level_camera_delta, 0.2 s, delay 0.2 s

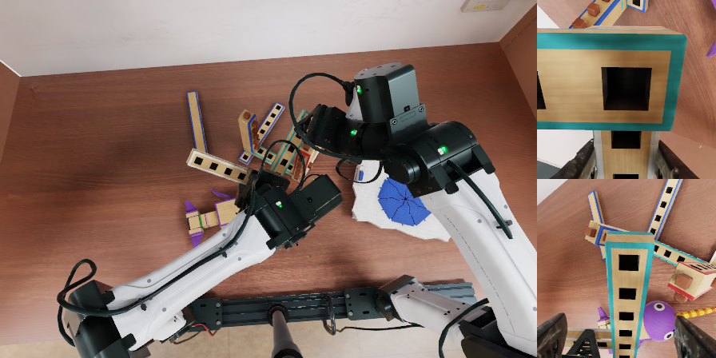R 84 484 256, -49 73 47, 80 59 -9, 64. L -42 566 194, -38 64 67, -47 49 -73, 31. Camera 786, 0 95 32, 100 0 0

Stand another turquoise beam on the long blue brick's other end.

R487527513498502501501 L500500500500500500469
